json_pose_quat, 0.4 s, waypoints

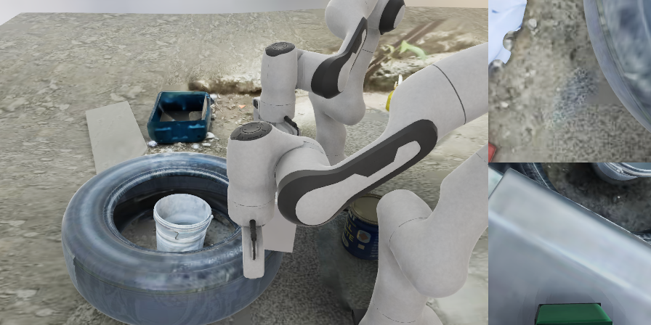R 253 27 368, -1 0 -100, 38 -93 0, 48. L 336 352 318, -1 2 -100, 0 -100 -2, 78. Camera 371 926 897, -3 -85 -53, -100 4 0
{"right": {"position": [0.253, 0.027, 0.368], "rotation": [0.001, -0.981, -0.192, 0.004], "gripper": 0.048}, "left": {"position": [0.336, 0.352, 0.318], "rotation": [0.010, -1.000, 0.002, 0.004], "gripper": 0.078}}

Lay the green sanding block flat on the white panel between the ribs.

{"right": {"position": [0.253, 0.027, 0.387], "gripper": 0.075}}
